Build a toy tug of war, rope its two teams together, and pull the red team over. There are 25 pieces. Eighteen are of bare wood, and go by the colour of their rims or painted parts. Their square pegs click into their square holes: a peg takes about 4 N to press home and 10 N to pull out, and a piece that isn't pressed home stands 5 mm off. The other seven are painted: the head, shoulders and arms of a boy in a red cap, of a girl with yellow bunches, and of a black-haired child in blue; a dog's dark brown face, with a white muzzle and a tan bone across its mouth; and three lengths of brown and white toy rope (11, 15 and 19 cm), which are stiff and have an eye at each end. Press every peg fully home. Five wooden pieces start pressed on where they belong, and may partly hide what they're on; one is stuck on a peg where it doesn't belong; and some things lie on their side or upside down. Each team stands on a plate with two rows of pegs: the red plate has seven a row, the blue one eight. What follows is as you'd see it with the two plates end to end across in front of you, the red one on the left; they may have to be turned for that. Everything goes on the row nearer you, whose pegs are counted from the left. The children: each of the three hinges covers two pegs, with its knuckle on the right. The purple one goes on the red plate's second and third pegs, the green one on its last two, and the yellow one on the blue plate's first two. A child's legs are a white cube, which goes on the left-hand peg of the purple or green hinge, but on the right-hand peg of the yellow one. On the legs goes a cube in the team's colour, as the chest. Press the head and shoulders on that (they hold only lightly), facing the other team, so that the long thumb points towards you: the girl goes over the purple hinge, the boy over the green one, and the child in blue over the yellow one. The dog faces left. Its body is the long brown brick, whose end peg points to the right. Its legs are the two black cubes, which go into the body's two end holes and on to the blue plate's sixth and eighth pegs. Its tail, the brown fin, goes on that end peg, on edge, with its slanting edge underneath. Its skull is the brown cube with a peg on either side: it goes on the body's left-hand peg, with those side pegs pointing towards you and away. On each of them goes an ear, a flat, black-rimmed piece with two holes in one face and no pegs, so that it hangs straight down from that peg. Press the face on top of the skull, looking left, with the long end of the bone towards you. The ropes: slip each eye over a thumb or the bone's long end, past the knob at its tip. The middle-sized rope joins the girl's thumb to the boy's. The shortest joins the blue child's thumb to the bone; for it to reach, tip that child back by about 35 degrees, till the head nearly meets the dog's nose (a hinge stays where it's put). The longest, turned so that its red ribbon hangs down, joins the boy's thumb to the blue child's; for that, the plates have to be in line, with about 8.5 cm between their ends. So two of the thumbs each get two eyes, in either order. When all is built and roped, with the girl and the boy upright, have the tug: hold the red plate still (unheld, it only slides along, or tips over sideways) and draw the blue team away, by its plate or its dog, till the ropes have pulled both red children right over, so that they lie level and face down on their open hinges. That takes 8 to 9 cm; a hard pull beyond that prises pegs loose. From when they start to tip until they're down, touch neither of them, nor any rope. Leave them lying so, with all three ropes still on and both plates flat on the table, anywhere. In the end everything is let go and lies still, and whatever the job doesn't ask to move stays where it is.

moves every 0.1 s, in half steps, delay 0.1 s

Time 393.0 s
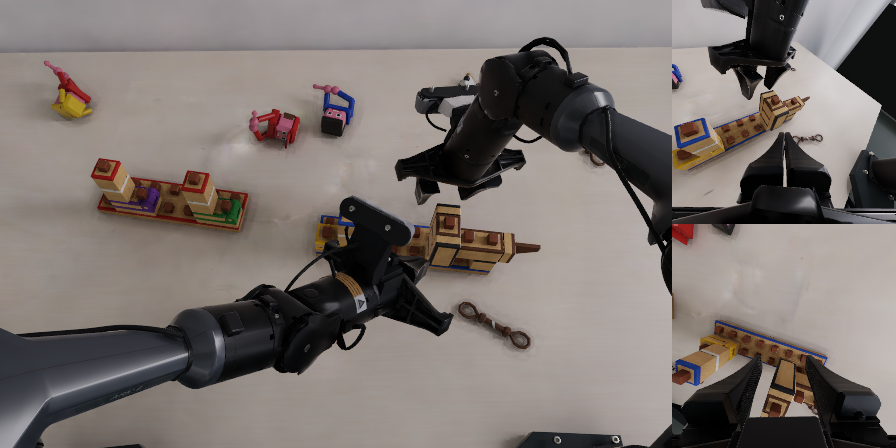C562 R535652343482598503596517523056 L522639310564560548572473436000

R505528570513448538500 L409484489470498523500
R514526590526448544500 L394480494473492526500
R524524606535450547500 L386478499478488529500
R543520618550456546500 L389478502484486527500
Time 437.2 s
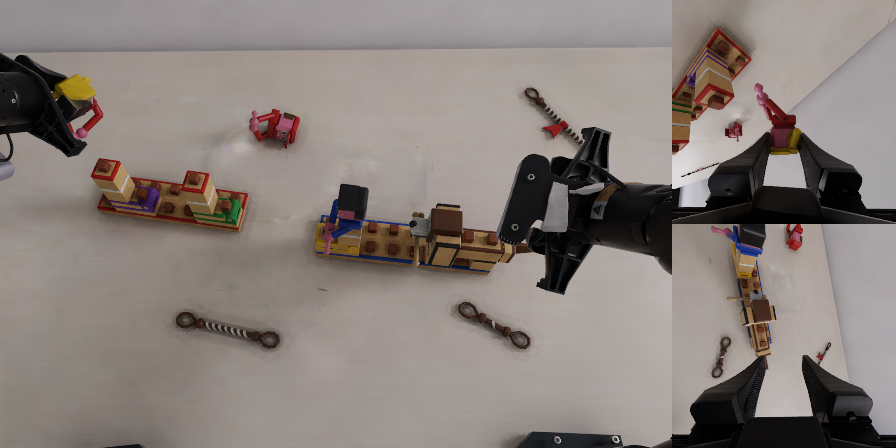C562 R554625323483582555526450583047 L414627362517571569425464556037

L518482441500450462490
L516488448501454466490
L511504458503460472490
L509518465502464474490
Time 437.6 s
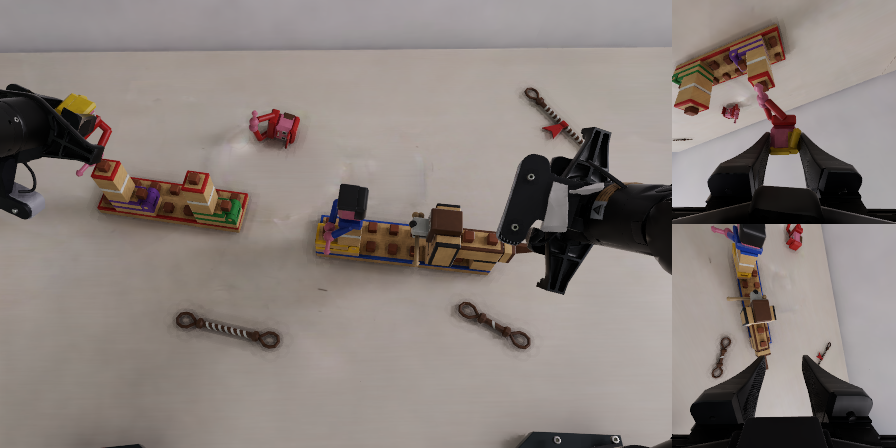C562 R554625323483582555526450583047 L417626353512569571408482534037

L507532477500470477490
L506538485499472473490
L506532492498478477490
L504528494499484484490
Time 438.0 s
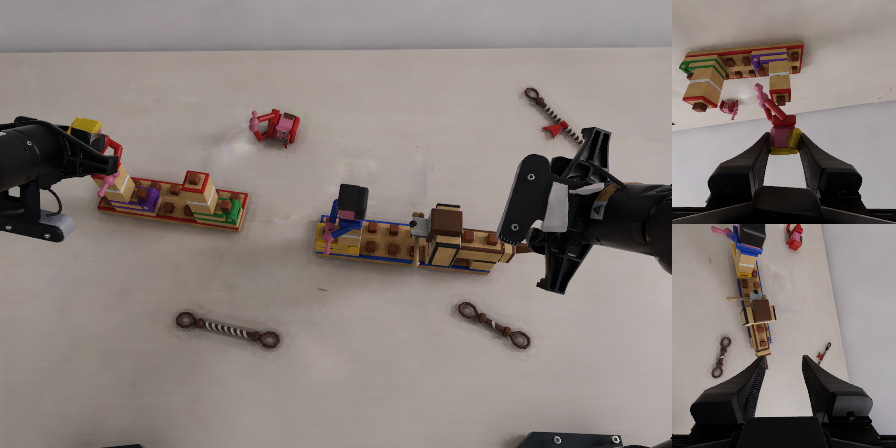C562 R554625323483582555526450583047 L419632349511568572402496519037

L501520497499492492490
L499514498
L499508498
L497506497
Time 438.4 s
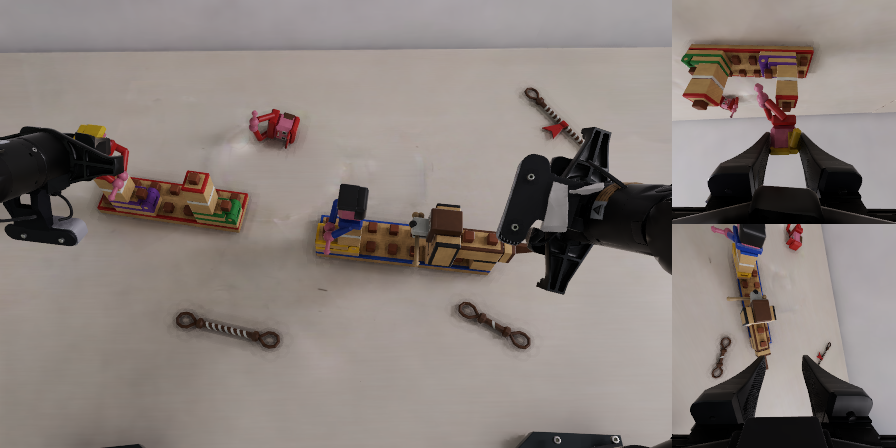C562 R554625323483582555526450583047 L419633349512568572401500516037

L497506497
L497506497
L497506497
L497506497
L497506497
L497504499
hold
